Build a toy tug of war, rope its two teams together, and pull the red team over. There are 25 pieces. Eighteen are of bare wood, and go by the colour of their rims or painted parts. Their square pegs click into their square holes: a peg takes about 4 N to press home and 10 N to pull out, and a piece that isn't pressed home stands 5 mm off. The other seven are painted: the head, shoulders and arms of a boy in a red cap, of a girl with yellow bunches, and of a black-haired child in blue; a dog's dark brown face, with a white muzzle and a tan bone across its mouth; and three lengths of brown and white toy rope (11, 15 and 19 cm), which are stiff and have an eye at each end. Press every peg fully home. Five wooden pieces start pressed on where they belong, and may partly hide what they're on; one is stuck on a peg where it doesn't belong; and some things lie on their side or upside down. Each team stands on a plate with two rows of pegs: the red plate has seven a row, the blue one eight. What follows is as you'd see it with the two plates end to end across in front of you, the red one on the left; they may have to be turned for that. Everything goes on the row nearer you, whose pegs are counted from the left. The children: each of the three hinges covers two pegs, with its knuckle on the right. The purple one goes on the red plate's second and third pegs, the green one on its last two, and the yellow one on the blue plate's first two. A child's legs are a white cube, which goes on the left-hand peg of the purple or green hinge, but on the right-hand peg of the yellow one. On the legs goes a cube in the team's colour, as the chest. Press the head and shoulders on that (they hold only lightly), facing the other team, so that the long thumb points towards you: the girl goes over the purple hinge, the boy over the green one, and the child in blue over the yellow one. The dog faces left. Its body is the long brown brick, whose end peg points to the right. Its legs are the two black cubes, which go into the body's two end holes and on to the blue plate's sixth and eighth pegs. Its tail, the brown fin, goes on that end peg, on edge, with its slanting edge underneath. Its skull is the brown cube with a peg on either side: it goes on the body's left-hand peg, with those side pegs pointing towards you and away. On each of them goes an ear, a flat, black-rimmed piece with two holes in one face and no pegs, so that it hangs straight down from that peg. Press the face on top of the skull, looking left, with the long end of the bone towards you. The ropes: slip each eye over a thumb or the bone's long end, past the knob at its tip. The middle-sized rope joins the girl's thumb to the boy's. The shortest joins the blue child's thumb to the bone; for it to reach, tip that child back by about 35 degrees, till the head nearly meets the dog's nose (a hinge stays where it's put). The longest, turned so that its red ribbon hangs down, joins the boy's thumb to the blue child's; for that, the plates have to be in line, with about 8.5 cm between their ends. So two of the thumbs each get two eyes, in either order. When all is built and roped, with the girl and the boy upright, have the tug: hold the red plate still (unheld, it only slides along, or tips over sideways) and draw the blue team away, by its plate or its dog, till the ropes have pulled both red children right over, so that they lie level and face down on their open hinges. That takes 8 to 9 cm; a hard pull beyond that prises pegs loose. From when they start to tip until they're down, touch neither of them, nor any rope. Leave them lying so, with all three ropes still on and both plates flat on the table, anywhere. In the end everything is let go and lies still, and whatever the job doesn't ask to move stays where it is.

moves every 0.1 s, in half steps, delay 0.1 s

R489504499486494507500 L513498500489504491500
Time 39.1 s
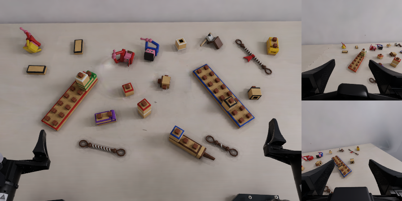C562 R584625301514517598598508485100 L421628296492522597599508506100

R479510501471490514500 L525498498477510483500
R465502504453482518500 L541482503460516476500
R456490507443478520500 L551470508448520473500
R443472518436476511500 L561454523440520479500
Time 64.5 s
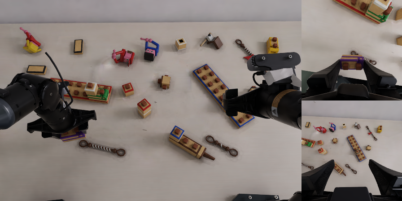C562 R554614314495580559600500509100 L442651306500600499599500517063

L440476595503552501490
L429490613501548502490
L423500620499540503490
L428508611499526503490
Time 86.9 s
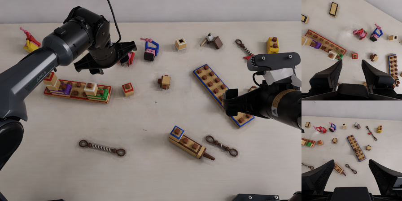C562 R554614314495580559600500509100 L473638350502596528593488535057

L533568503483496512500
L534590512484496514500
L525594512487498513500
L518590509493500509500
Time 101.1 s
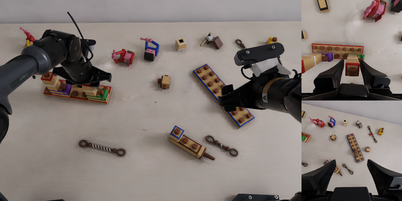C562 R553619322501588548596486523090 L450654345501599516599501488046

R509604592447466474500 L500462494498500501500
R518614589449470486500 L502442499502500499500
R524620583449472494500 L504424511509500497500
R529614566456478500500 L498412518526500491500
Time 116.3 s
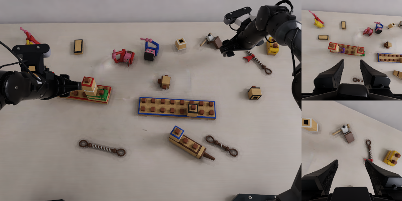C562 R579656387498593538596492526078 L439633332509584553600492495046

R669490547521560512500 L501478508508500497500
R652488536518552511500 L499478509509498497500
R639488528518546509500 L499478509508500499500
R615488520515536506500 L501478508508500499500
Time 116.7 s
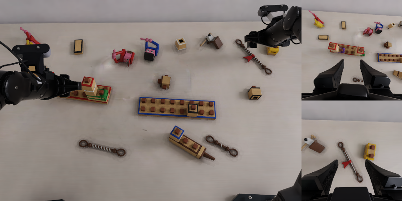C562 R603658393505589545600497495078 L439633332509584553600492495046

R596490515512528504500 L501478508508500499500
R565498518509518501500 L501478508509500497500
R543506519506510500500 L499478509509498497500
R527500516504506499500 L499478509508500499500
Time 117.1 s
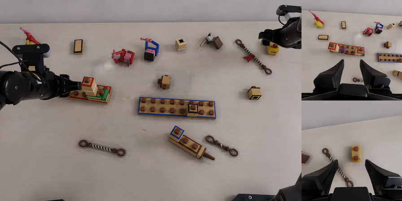C562 R613660395508588547599500484078 L439633332509584553600492495046

R520492510 L501478508508500499500
R519482506506504498500 L501478508508500499500
R518480504 L501478508508498497500
R518480504 L499478509509498497500
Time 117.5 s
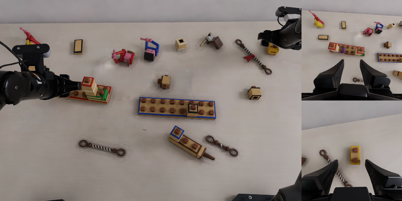C562 R613662396508588547599500483078 L439633332509584553600492496046

R518482502 L501478508509500497500
R517482500 L501478508508500499500
R517482500 L501478508508500499500
R517482500 L499478509508500499500
R517482500 L501478508508500497500
R517482500 L501478508509500497500
R517482500 L501478508508500499500
R515484501 L501478508508500499500
R510486503 L499478509508500499500
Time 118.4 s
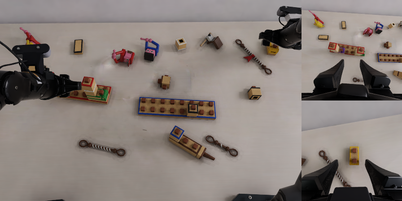C562 R614661396509587548598500482078 L439633332509584553600492496046

R505488502 L501478508508500497500
R505488502 L499478509509500497500
R505488502 L501478508509500497500
R505488502 L501478508508500499500
R503488503 L501478508508498499500
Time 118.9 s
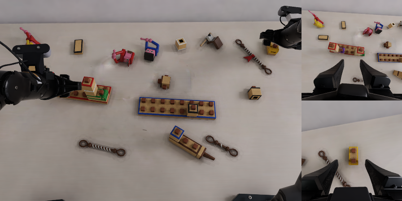C562 R614661396509587548598500482078 L439633332509584553600492495046

R503488503 L501478508508498499500
R505490502 L499478509508498497500
R503490503 L501478508509500497500
R503490503 L501478508509500497500
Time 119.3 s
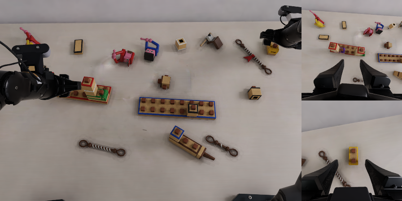C562 R614661396509587548598500482078 L438633332509584553600492496046

R503492503 L501478508508500499500
R503492503 L503478508508500499500
R503492503 L501478508508500497500
R503492503 L501478508509500497500
R505490502 L501478508508500497500
R503490503 L503478508508500499500
R503492503 L503478508508500499500
R503492503 L501478508508500497500
R508502512502500499479 L501478508509500497500
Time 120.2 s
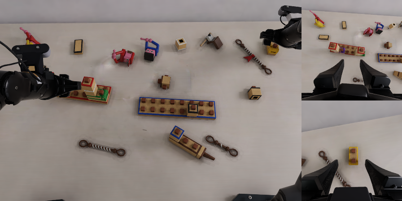C562 R614661396509587548598500482078 L438633332508584553600492496046

R514512521502502499479 L501478508509500497500
R514528527502502499489 L503478508508500499500
R508546525 L503478508508500499500
R505548520 L501478508508500497500
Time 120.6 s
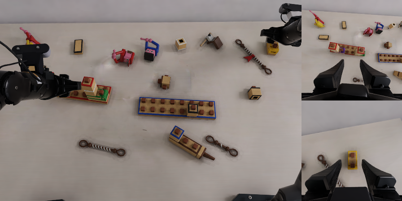C562 R616663400509586550598500481058 L438633332509584553600492496046

R504540518 L501478508509500497500
R502522512 L501478508509500497500
R502510506 L503478508508500499500
R501506502 L503478508508500499500
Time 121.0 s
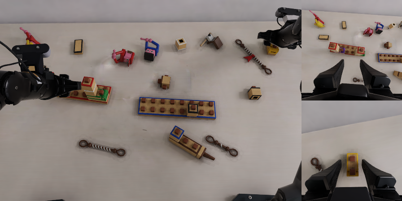C562 R616667402509586550598500481058 L438633332509584553600492496046

R500506500 L501478508508500497500
R499508498 L501478508509500497500
R499508498 L501478508509500497500
R499508498 L503478508508500499500
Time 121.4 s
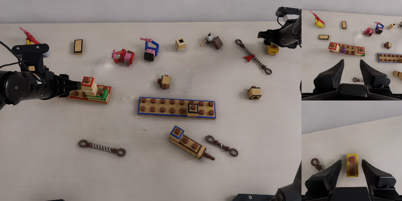C562 R617667402509586550598500481058 L438633332509584553600492496046

R499508498 L503478508508500499500
R499508498 L501478508508500497500
R499508498 L501478508509500497500
R499508498 L501478508508500497500
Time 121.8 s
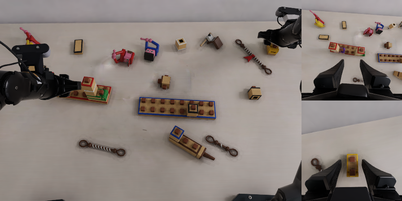C562 R617667402509586550598500481058 L438633332509584553600492496046

R499508498 L503478508508500499500
R499508498 L503478508508502499500
R499506498 L501478508509500497500
R499504498 L501478508509500497500
L501478508508500499500
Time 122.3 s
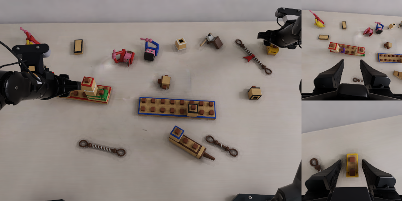C562 R617668402510586550598500481058 L438633332509584553600492496046

L503478508508500499500
R499502498500498500460 L501478508508500497500
R497502499500498500460 L501478508509500497500
R499502498500498500460 L501478508509500497500
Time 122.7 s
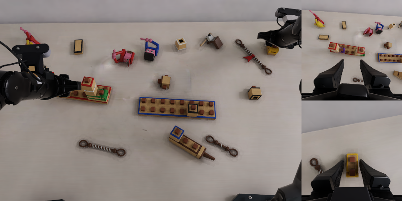C562 R617668402510586550598500481031 L438633332509584553600492496046

R499500498500498500470 L503478508508500499500
R499502498500498500470 L503478508508500499500
R499502498500500500470 L501478508509500497500
L501478508509500497500
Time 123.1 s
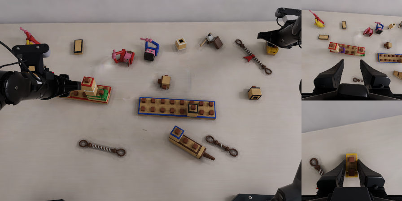C562 R617668402510586549598500481031 L438633332509584553600492496046

L501478508508500499500
L503478508508500499500
L501478508508500499500
R497488491494500502490 L501478508509500497500
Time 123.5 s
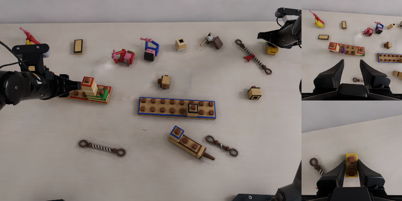C562 R617668402510586550598500481031 L438633332509584553600492496046

R495474485491500503490 L501478508509500497500
R491440486492500503490 L501478508508500497500
R491408493 L503478508508500499500
R485392501506498498490 L503478508508500499500
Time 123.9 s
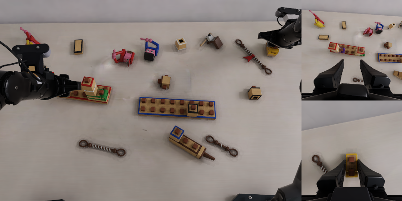C562 R616664400508589545598501481031 L438633332509584553600492496046

R480394503509494495490 L501478508508500497500
R448422503506482494490 L501478508509500497500
R417446503502470495490 L501478508509500497500
R375470499498456494490 L501478508508500499500
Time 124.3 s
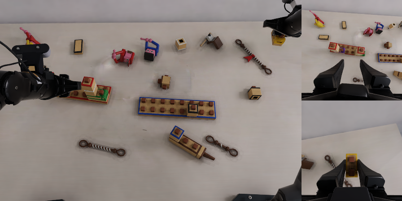C562 R611650400508587549599499487031 L438633332509584553600492496046

R346486494496446495490 L503478508508500499500
R325492484495442498490 L501478508508500497500
R319492478497440499490 L501478508509500497500
R320486469500440500490 L501478508509500497500
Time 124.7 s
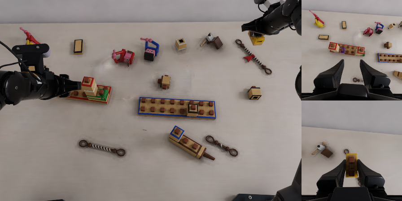C562 R585651397494589544598497518031 L438633332509584553600492496046

R324484463503440501490 L503478508508500499500
R329484453503440501490 L503478508508500499500
R331484444503440501490 L501478508508500497500
R335486434504440501490 L501478508509500497500
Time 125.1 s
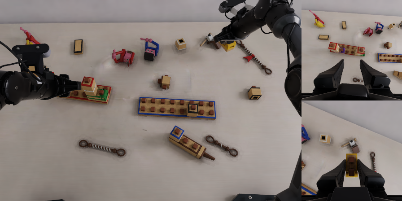C562 R558650389480590538587499549031 L438633332509584553600492496046

R339486426504440501490 L501478508509500497500
R344486416505438502490 L503478508508500499500
R350486408505440502490 L503478508508500499500
R357488397506440504490 L501478508508500499500
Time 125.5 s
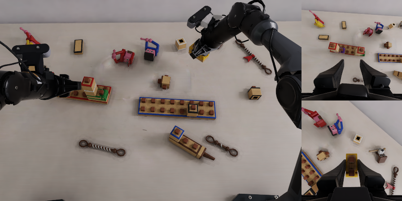C562 R533650375468590529565499576031 L438633332509584553600492496046

R361488391506440504490 L501478508508500497500
R370488382506440504490 L501478508509500497500
R377488377506440506490 L501478508509500497500
R393488380505446507490 L501478508508500499500
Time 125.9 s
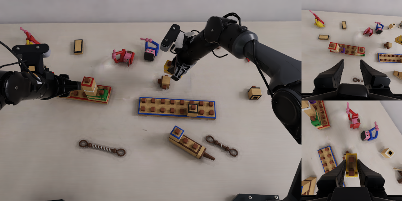C562 R512650356458589517536499593031 L438633332509584553600492496046

R405488385505450507490 L503478508508500499500
R424494403505460507490 L501478508508500497500
R436498418507468508490 L501478508509500497500
R453516449506480506490 L501478508509500497500
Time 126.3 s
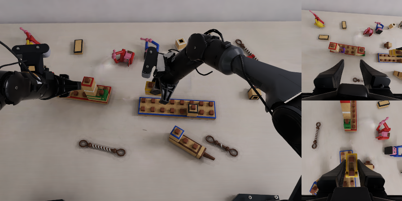C562 R499651338453588507512499599031 L438633332509584553600492496046

R466532469504488505490 L503478508508500499500
R479540482501496504490 L503478508508500499500
R487548486496500501490 L501478508508500497500
R492534490 L501478508509500497500
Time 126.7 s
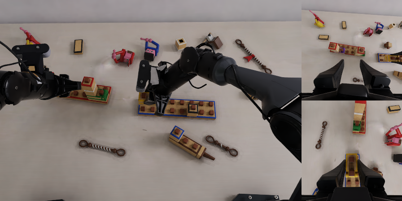C562 R495656334451587506508497600031 L438633332509584553600492496046

R494518494 L501478508508500497500
R492506496 L503478508508500499500
R492502496 L503478508508500499500
R492502496 L501478508508500497500
